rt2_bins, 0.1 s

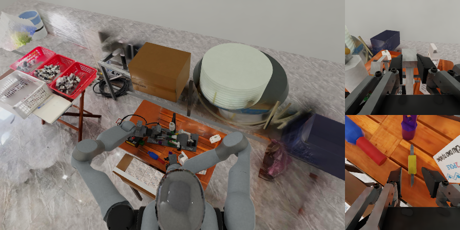R 402 48 29, 50 8 -86, 15 -99 -1, 35. L 510 36 206, -8 -97 -22, -100 9 -3, 24. Camera -110 4 1338, 57 3 -82, 3 -100 -2

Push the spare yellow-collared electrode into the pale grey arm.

0 129 128 126 128 128 128 163 128 128 128 128 128 128 255
